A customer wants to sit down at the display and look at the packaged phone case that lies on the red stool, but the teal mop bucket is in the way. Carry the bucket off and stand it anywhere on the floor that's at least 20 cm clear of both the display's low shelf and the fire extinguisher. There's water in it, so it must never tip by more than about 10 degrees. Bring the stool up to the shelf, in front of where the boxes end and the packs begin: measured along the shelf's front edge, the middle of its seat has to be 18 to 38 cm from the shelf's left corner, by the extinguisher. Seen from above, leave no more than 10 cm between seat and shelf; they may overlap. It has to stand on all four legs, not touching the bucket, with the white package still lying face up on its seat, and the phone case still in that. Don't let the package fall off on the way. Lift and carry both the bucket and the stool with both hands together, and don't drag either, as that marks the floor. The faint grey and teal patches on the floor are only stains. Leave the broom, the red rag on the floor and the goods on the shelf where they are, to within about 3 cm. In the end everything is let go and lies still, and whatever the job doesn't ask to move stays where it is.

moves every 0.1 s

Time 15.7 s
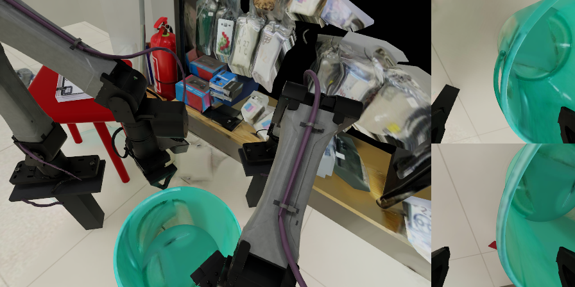C548 R514631265494600506432492573089 L473620330510599493565488425088

R453440541490487506500 L497447566490490505500
R454451549492485506500 L489452567488490503500
R456462548492483509500 L477461566488490502500
R455466544490481511500 L471465565487490499500
R454469545490480515500 L465467563488490496500
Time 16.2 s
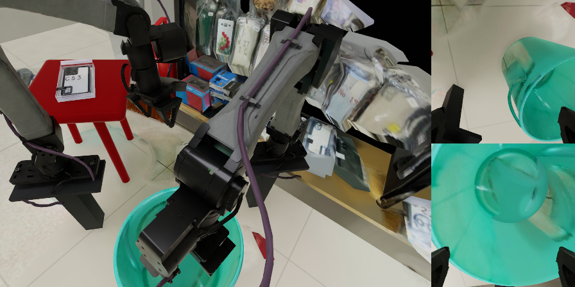C548 R496617288489599498425493566089 L471602362518597485578477442088

R453470545490480517500 L463468561489490493500
R455473547492480519500 L459469559491490491500
R457475549493480521500 L457471559492490489500
R459477551496480523500 L452474557494489488500
R461476553497479525500 L449477556496489487500
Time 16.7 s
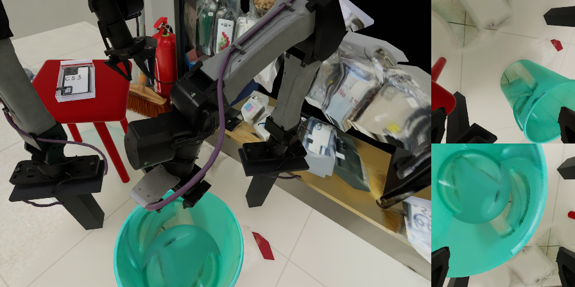C548 R483614313476597491417484554089 L452591392535593487585463462088

R459477552500480527500 L444481551498489486500
R458478554503480529500 L442483549499488486500
R455479553506481529500 L437486544501488486500
R452480553509482529500 L435487541503488486500
R449479553512483529500 L430489535504488486500
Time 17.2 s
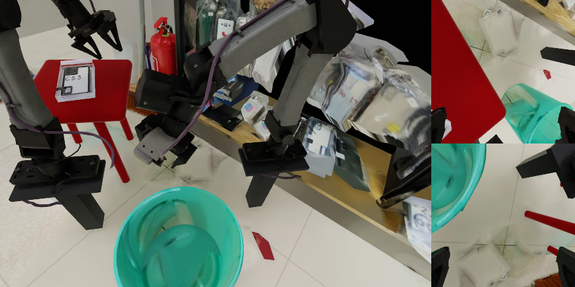C548 R471614339457590492416463539089 L424587414550587502585451478088

R449479554514484528500 L428490531505488487500
R450478555516485527500 L426494524506488487500
R451478557518487526500 L425496520507487488500
R453482559520488523500 L422500514507487488500
R455487560521489520500 L421503511508486488500
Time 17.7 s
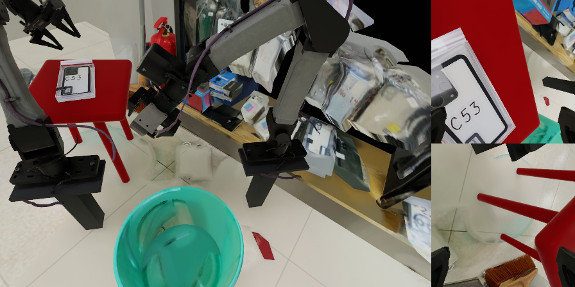C548 R457612364439579503423440522089 L389587425556579523583445489088

R457491561522490517500 L421509506508486489500
R457489563522491516500 L421513503508486489500
R456488563522492515500 L423522497508486490500
R453484564521494515500 L425530492507486490500
R451480561520494516500 L441541483503487488500
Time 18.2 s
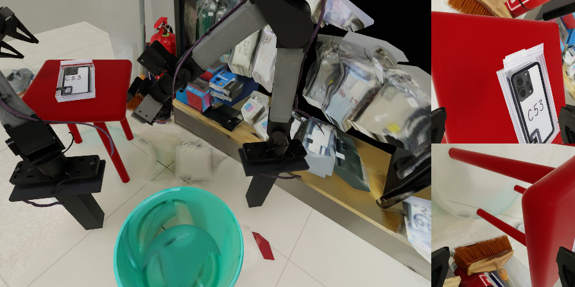C548 R448619389435574516425434504089 L355597423556572542578438501088

R453479558519495515500 L453547480502488488500
R459481550517496513500 L479546478499492487500
R463483544515497512500 L498546477497494485500
R469483535512497511500 L511538480496496485500
R473483530509498510500 L515530484496497487500
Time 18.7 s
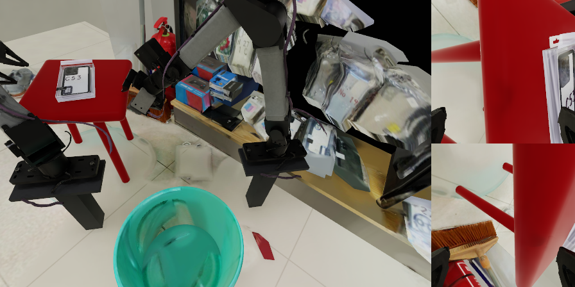C548 R440622405432569525428431494089 L349613413561566544570429510088

R477480521507498510500 L510518492497497490500
R479478514506498510500 L504510496498497493500
R481478509505498509500 L500505499499497494500
R482478508505498509500 L500504498499497494500
R482479508504499509500 L501504498499497494500
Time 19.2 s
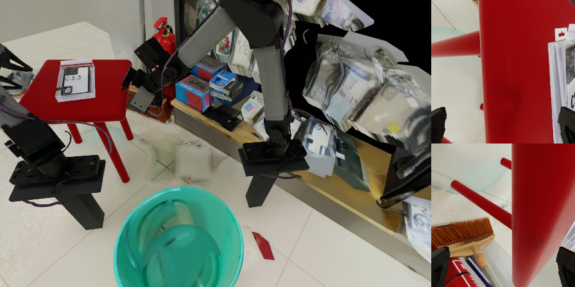C548 R439622408431568526428431492089 L350615412562565544568428510088

R483480508504499508500 L501504498499497494500
R483480508504499508500 L501504498499497493500
R483480507504499508500 L501504498499497493500
R484480507504499508500 L501504497498497493500
R484481507504499508500 L501504497498496493500
R484481507504499508500 L501504497498496493500
R484481507504499508500 L501504497498496493500
R484481507504499508500 L501504497498496493500
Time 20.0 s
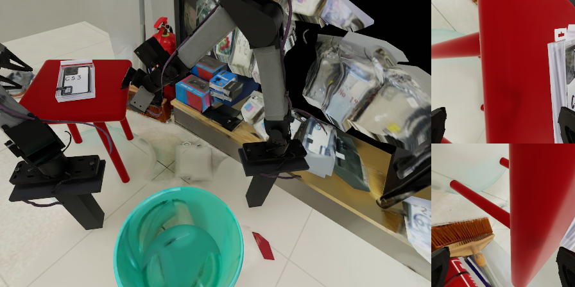C548 R439621408431567526429430491089 L350615412562565544569428509088

R484481507504499508500 L501504497498496493500
R485482507503499507500 L502505497497497493500
R490487505502499506500 L503504497497498494500
R495494503501500503500 L504501498497499496500
R499498502 L504498498498499497500
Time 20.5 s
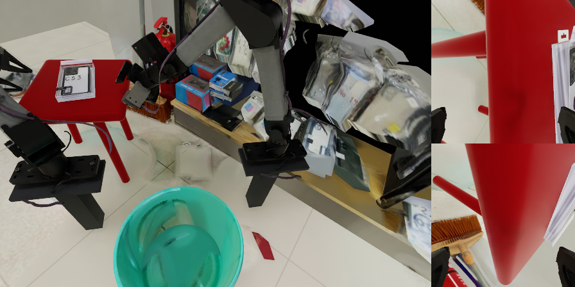C548 R435617409426562527434426489089 L350617412563563545566426510088

L504498498498499497500
L504498498498499497500
L503498498498499497500
L503498498498499497500
L503498498498499497500
L503498498498499497500
L503498498498499497500
L503498498498499498500
L503498498498499498500
L503499498498499498500
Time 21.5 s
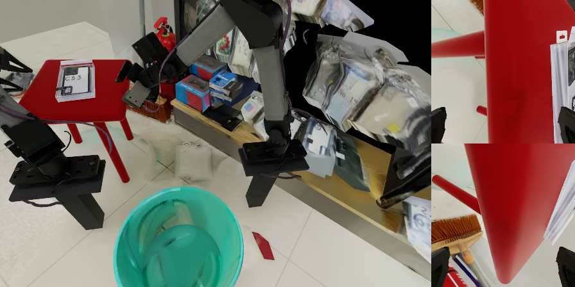C548 R435617410426562527434426489089 L350617412564562546565425511088

R491505499 L508504503499499500500
R482510498 L513510508500498501500
R476513496 L518511509501498502500
R478511494 L516505512503500505500
R481507492 L514497514505501508500
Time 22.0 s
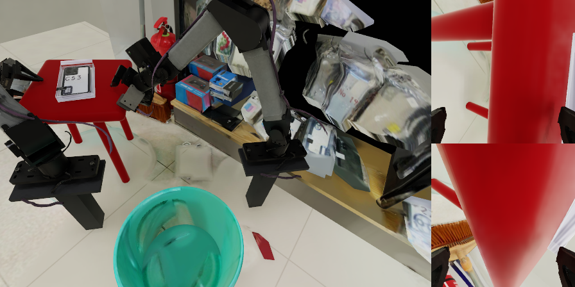C548 R429622410426562526433426488089 L357625410567560543559421518088

R484503492 L509490515506501509500
R489502495 L503486513507501509500
R491504496 L502488512506501508500
R493506496 L503489510505501507500
R492508496 L506489508504502506500
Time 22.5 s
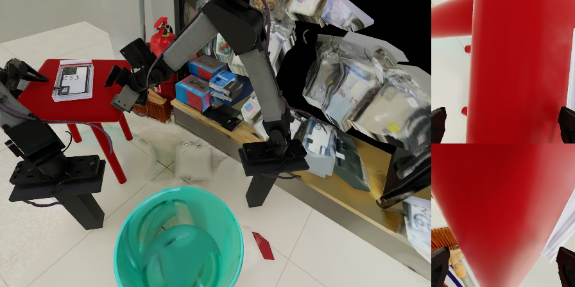C548 R424621409425561525435425488089 L360625411567560545559421517088

R493509496 L508490508504503507500
R493510496501503498500 L508490508504503507500
R495511496501503498500 L507491508504503507500
R497512497501503498500 L503491508504503507500
R500512497501503497500 L501490508504502507500
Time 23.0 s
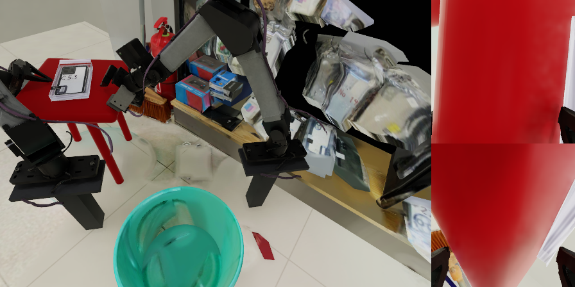C548 R422621408424560525436424488089 L363625412567559545558421517088

R501512497501503497500 L500490507504502508500
R501512498501503497500 L500490507504502508500
R501512498501503497500 L500490507504503508500
R501512497501503497500 L499490507504503508500
R501512497501503497500 L499490507503503508500
R501512498501503496500 L499490507503503508500
R502512498501503496500 L499490507503503508500
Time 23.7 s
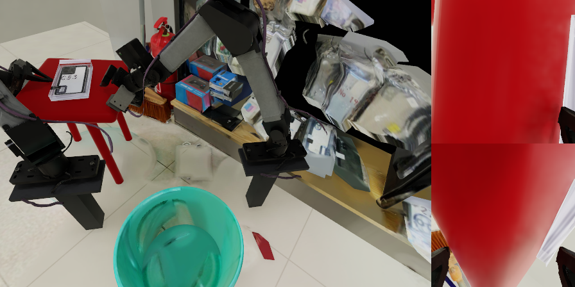C548 R421621408423559525437424488089 L363625412567559545558420517088

R502512498501503496500 L499490507504503508500
R503513498501503496500 L498490507504503508500
R503513498501503496500 L498490507503503508500
R503513498501503496500 L498490507503502508500
R503513498501503496500 L498490507503503508500
R503513498501503496500 L498490507504503508500
R503513498500502496500 L498490507504503508500
R503513498500502496500 L498490507503503508500
R503513498501502496500 L498490507503503508500
R504513498501502496500 L498490507503503508500
R504512498501502496500 L498490506503503508500
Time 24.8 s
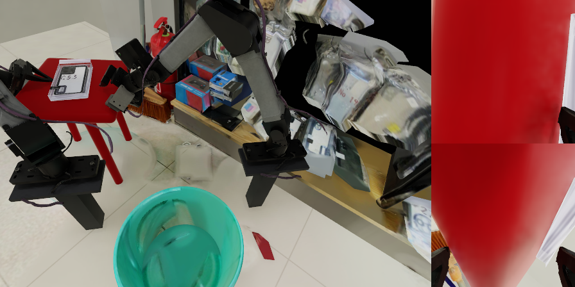C548 R421621408423559525437423488089 L364625412567559545558421517088

R504512498501502496500 L498490506503502508500
R504512498501502496500 L497491506503502507500
R504513498501502496500 L496492505503502507500
R504513498501502496500 L497494504502502506500
R504512498500502496500 L497494504502502506500
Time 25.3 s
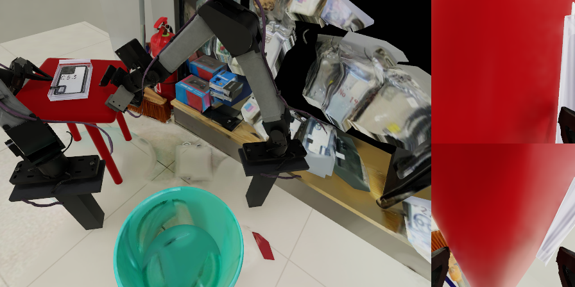C548 R421620408423559526437423488089 L364624412567559545559421515088

R504513498500502496500 L497494504502502506500
R504513498500502496500 L497494504502502506500
R504513498496498495500 L496493503502504505500
R504513497492494494500 L496492503501506505500
R506516489485488491500 L491492505502508504500
R510520481478482489500 L491495506501508503500
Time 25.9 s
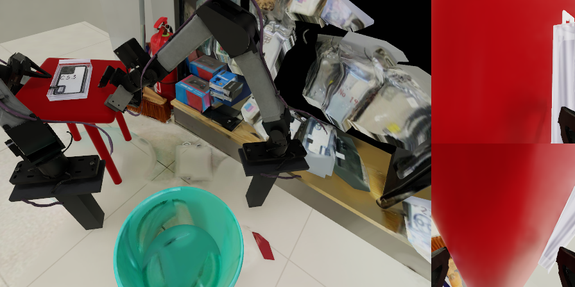C548 R420622407424562519435424489089 L361621415565562545565424511088

R507514480477481490500 L493501504500507501500
R501506479479482493500 L497509502497506498500
R496498482483485496500 L501512499496505496500
R495496484486487497500 L502511497496504497500
R500498487490490497500 L504509496497503497500
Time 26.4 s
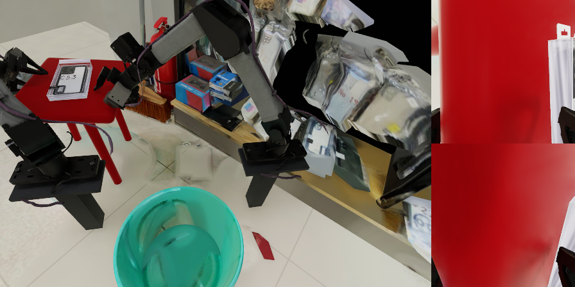C548 R416623405425566497434425492089 L358620417565562543566426507088

R505500489492493497500 L504508496497503497500
R508502491493495496500 L504508496497503497500
R508501492494496497500 L503508496497503497500
R507500494495497497500 L503509497497503497500
R506499495496497498500 L502509497497502498500
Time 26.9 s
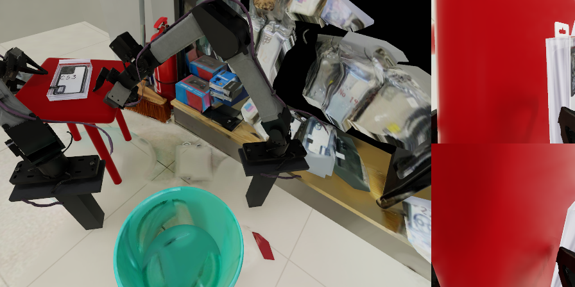C548 R416624404426567493433426493089 L358620417566562543566425507088

R506499495496497498500 L503510497497502498500
R506499495496497498500 L503510497497502497500
R506499495496497498500 L503510497497502497500
R506499495496497498500 L503510497497502497500
R506499495496497498500 L503510497497502497500
R506499495496497498500 L503510497497502497500
R505498496496497499500 L503508497497502498500
R503497498497498499500 L502504498
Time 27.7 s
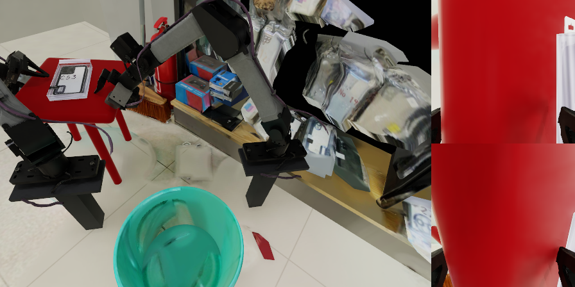C548 R418625403428569490432427493089 L359623416568562540565424508088

R501496499
R500496499
R500497499
R500497499
R500497499
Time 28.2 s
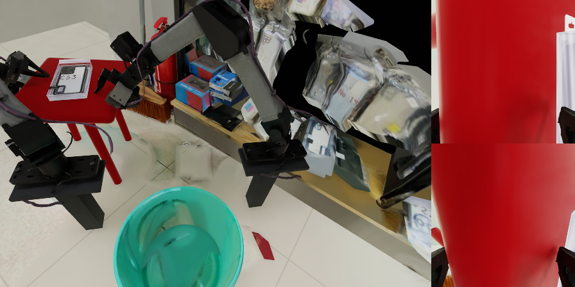C548 R418624402428569489431428494089 L359622416568562540565424508088

R500497500
R500497500
R500497500
R500497500
R500497500
R500497500
R500497500
R500497500
R500497500500500501460 L500501500500500500460
R500497500500500501460 L500501500500500500460
R503501500500501499460 L500501500500500500460
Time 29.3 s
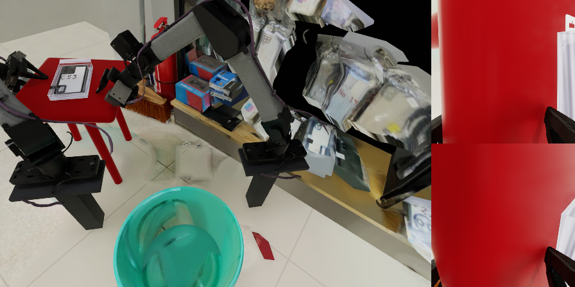C548 R417623403427567488433426493070 L359622416568562540564424508066

R503503499501501498460 L500500500500500500460
R503503499501501498460 L500500500500500500460
R503503499501502498460 L500500500500500500460
R506497498501502496490 L504486498500500498490
R508492498501502494490 L507474497499500497490
R508491498501502494490 L508473497499500497490
R503467500503502497490 L504455500502500499490
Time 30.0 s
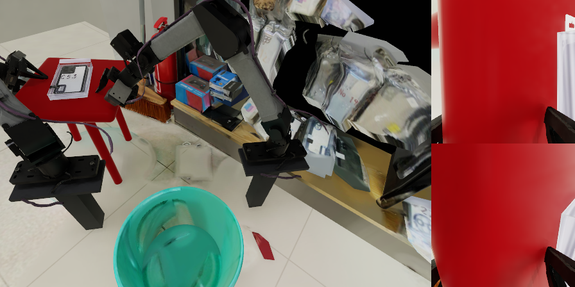C548 R417622403427567487433426494069 L359622416568562539564424508066

R498443503506502501490 L500437504505500502490
R499447504506502501490 L500440504505501503490
R502458503506502501490 L502449503505500503490
R503470502506502501490 L503461501506500503490
R502475502506501501490 L503465502506500504490
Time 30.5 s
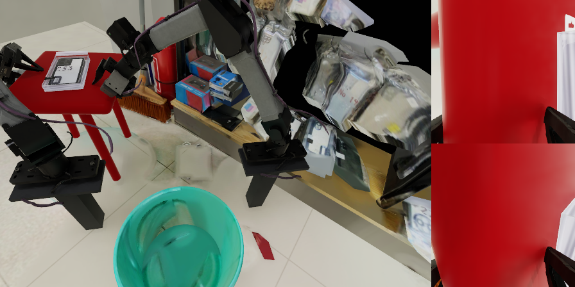C548 R416615403427567487433426495069 L359615416569561538563423509066

R501476502506501501490 L502465502506500504490
R501476502506501501490 L502465502506500504490
R501476502506501501490 L502465502506500504490
R502476503506502501490 L502465502506500504490
R501476503506502501490 L502465502506500504490
R501476502506502501490 L502466502506500504490
R502478502506501500490 L502469502506500504490
R502481502506502500490 L502474501505500503490
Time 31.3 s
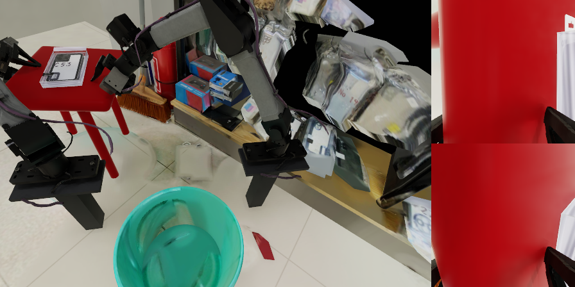C548 R416612403426566487434425493069 L358611417568562540565424508066

R502486502505502499490 L503482501504500502490
R503490500504502498490 L503489501503501501490
R503492500504502498490 L503491501503501501490
R503492500504502498490 L503491501503501501490
R507489501504504499490 L509492503504501502490
R512487501504505500490 L514492505504501502490
R524487499504508501490 L526493506504502502490
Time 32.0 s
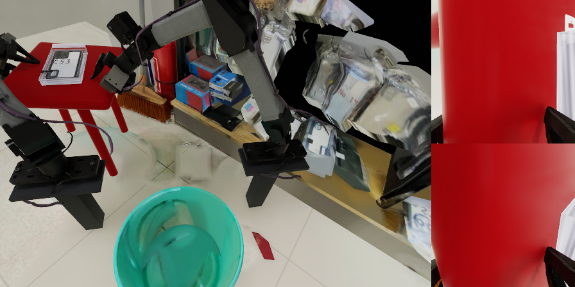C548 R417610403425565488435424493069 L359608416567562540566425507066

R534488497504510500490 L537496507504503502490
R541491495504511500490 L545499507503505501490
R542493495504512499490 L546500508504505501490
R536495497505512499490 L541501509504505501490
R536497497505513499490 L540502508504505501490
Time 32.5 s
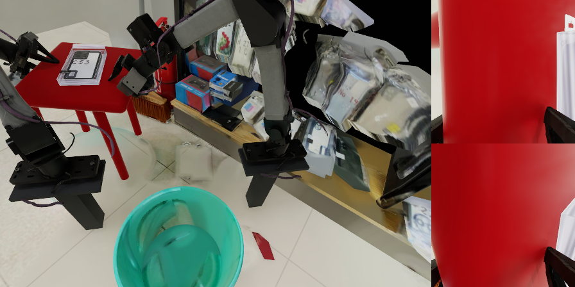C548 R433608399424565493435424499069 L376606417570563534566425503066

R537499496505515499490 L542503508504506501490
R536500496504515498490 L540504507504506501490
R537500495504516498490 L541504507504507501490
R537502494504517497490 L542504507504507501490
R535503495504517497490 L539505507504507501490
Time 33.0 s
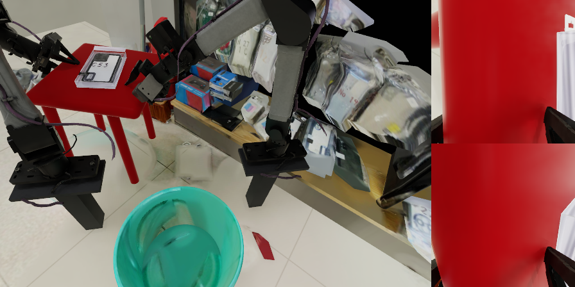C548 R447608393424565501435424506069 L393606417573563526566425496066

R537504494504518496490 L541505506504507501490
R538506494504519496490 L542506506504508501490
R537507495503519496490 L540506506503508501490
R538508495503521496490 L542506506503508501490
R540510495503521495490 L543507505503509501490
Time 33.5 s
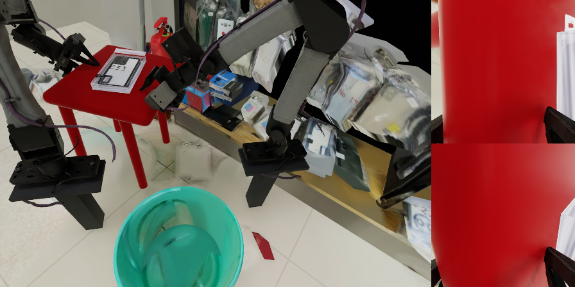C548 R459607387425565511436424515069 L409606418576562516564425487066

R539511496503521495490 L540507504503508501490
R540511497503522494490 L541507504503508501490
R542512496503523494490 L543507503503508501490
R542512498503523494490 L540508502502508501490
R544512498503524494490 L542507502502508501490
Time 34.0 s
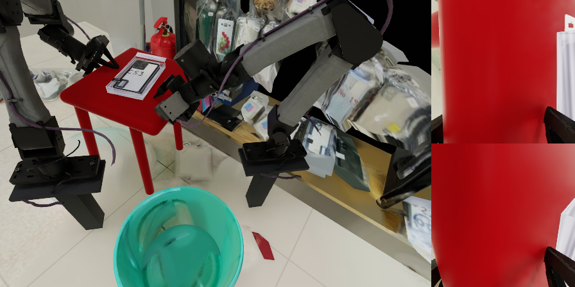C548 R470608379427565522439424524069 L425606417578563504562425478066

R544512498503524493490 L543507502502508501490
R543513500503523493490 L539507502503507501490
R541511498503522494490 L541507503503508501490
R540510496503521496490 L543508503504508501490
R537509497503520497490 L540508504505507501490
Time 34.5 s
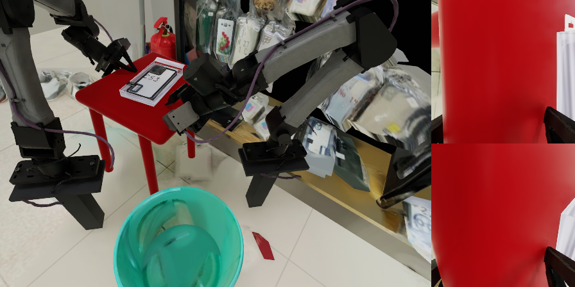C548 R480607370431565531443425533069 L440606414578563493558424470066

R536512495503517496490 L541512501504507501490
R534515491504515496490 L541515499504508500490
R526513490503511498490 L537516500505507500490
R518510490502507500490 L532517502506505500490
R512516497502505500490 L520525505505502499490
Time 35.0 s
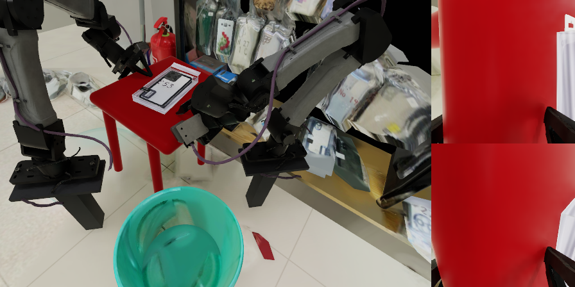C548 R488609363434565539448424538069 L453607411576563486555425463066

R508523501501504500490 L513533506505501499490
R505528502501503500490 L508538508505501499490
R505530502 L506541509504500499490
R505523503 L506536509503500499490
R507521502 L505535508
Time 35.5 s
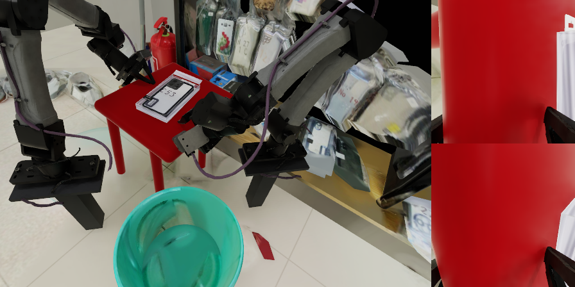C548 R488616363435564541448423537069 L454614411576564486555426461066

R507520502 L504533508
R508522501500502498490 L503534507
R508519501 L504531507
R509517502501502497490 L503529507502500499490
R511517504501501497490 L503527508
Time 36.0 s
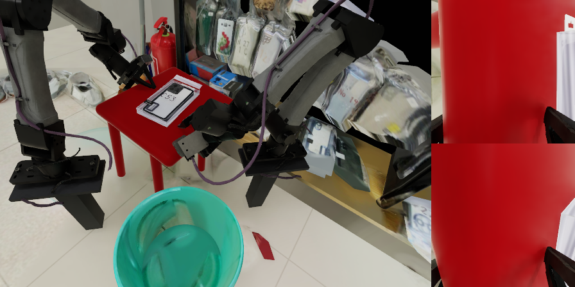C548 R488620362434564541449423538069 L454618411575564485555426462066

R512518504501501496490 L503528508
R513519504502501495490 L503528507502499499490
R514520505502501494490 L502528506
R514519505503501494490 L502527506
R514516505502501494490 L502526506
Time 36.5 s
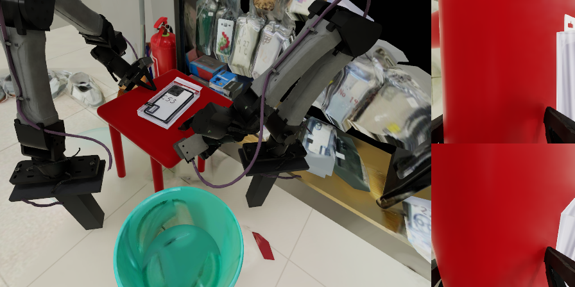C548 R488622362434563541449423538069 L454620411575564485555426462065

R514515505502501494490 L502524506
R515514505502501494490 L502523506
R515514505502501494490 L501523506
R515514505502501494490 L501523506
R515514505502501494490 L502523506
R514514505502501494490 L502523506
R513513505502501495490 L501523506
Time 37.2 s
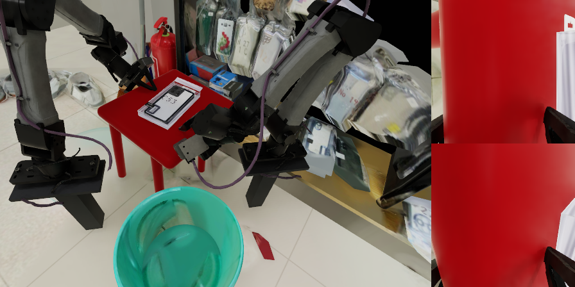C548 R489623362434563541449423538069 L454620411575564485555426462065

R512512505502501495490 L501523506
R512512504502501495490 L500523505
R512511504502501494490 L500523505
R511511505501501494490 L500523505
R511511505501501494490 L500522506
R511511505502501494490 L500522506
R511511505502501494490 L500522506
R511511505502501494490 L500522506
R511511505502501494490 L500522506
R511511505501501494490 L500522506
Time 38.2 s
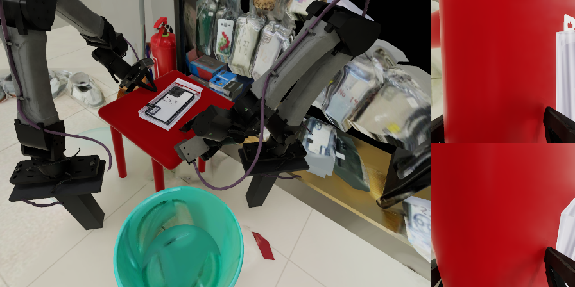C548 R489623362434563541449423537069 L455621411576563485555425462065

R511509505501501495490 L499520506
R510508504501501495490 L499518505
R510508505501501495490 L499518505
R510508504501501495490 L499518504
R510508504501501495490 L499517504
R510508504501501495490 L499517504
R510508504501501495490 L499517504
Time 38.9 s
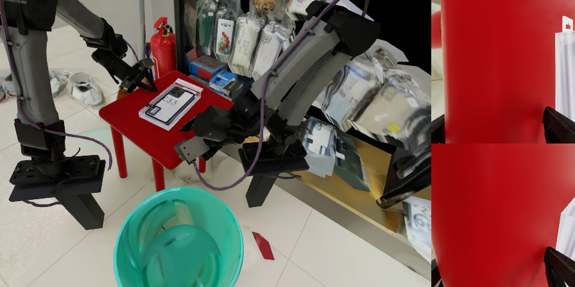C548 R489624362435563541449423538069 L455621411577562485553424462064

R510506504501501494522 L499513502499500501526
R511505503501501493522 L499509500498500501526
R513503504501502492520 L498505496497501501523
R508496505501504495500 L498498493498502501500
R518493502501505494500 L491493496497502502500
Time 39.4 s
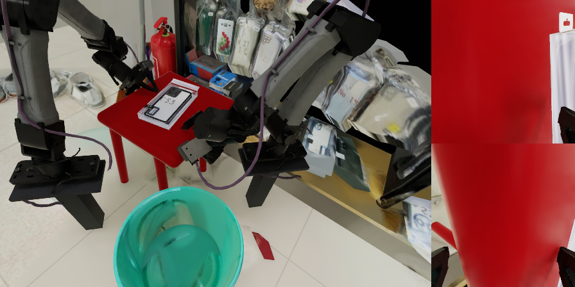C548 R492625363440568543444427539090 L455622410577562483553423464088

R527491500501506494500 L484489501497502503500
R533482491500504494500 L474480513500501504500
R533472483499502495500 L465475524502500506500
R517457469496499500500 L462471532505498506500
R498441458492498507500 L464468534507498506500
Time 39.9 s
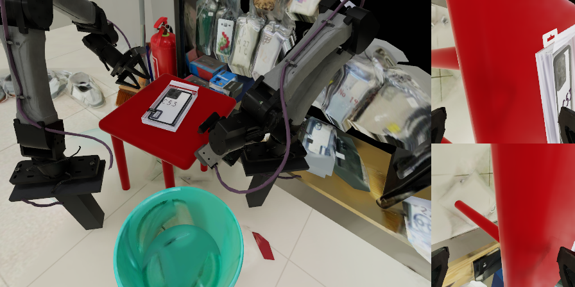C548 R506620357450576542433436538090 L446612418575565486556427460088

R487449466492500511500 L475479521504499505500
R487465481494501511500 L485491509501500504500
R490482494497502508500 L491502499497500503500
R488484494497501509500 L493504499497500503500
R484483491496500510500 L493504501
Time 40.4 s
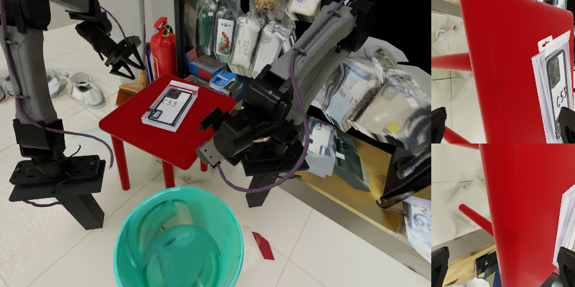C548 R506614352451577541434436540090 L443607421573567488557430458088

R483483489495499511500 L493503503
R482483489495499511500 L494503504
R482483489495499511500 L494503504
R481482489495499511500 L494503504
R481482489495499511500 L494502505
R481482489495499511500 L494502505
R481482489496499512500 L494502505
R481482489496499512500 L494502505
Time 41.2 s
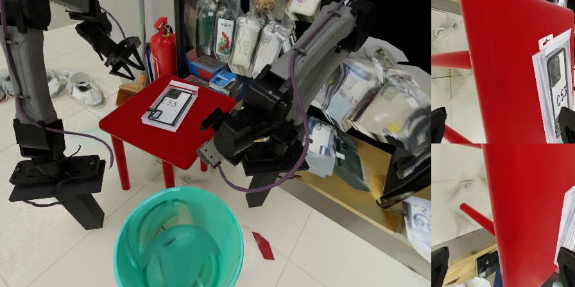C548 R507614352451577541434437540090 L443608420573567487557429458088

R481482489496499512500 L494502505
R481482489496499512500 L494502504
R481482490496499512500 L495501503
R481482490496499511500 L497500502
R481482490496499511500 L498500501
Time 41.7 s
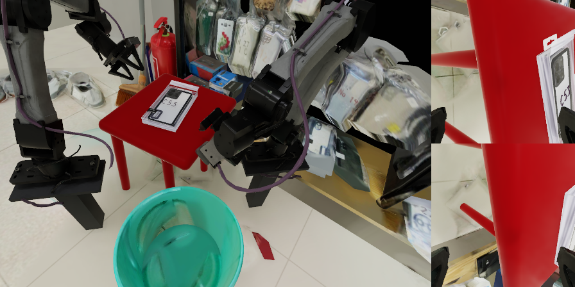C548 R507614352451577541434437540090 L442608421572568487558430459088

R481482490496499511500
R481482489496499511500
R481482489496499511500
R481482489496499511500
R481482489496499512500
R481482489496499512500
R483484491496499511500
R484485492497499510500
R484485492497499510500
R484486492497499510500
R484486492497499510500
R484486492497499510500
R484486492497499510500
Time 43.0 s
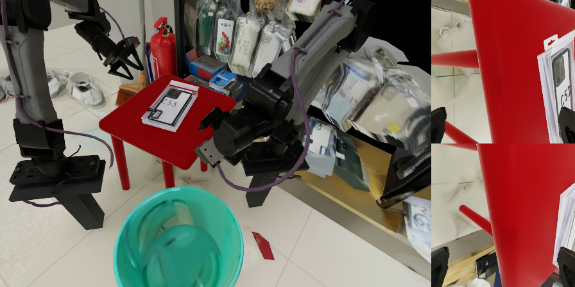C548 R506613352450577540435436541090 L441608421572568487559430459088

R484486492497499510500
R486487492497499509500
R489490494498499506500
R494495496499499503500
R497498498
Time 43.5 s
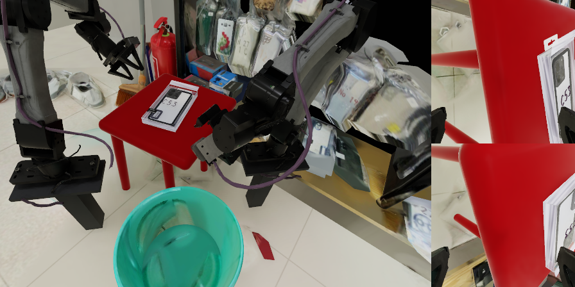C548 R503610350445574538439433542090 L441608421572568487559430459088

R497499498
R497499498
R498499498
R498499498
R498499498
R498499498
R498499498
R498499498
R498499498
R498499498
R498499499
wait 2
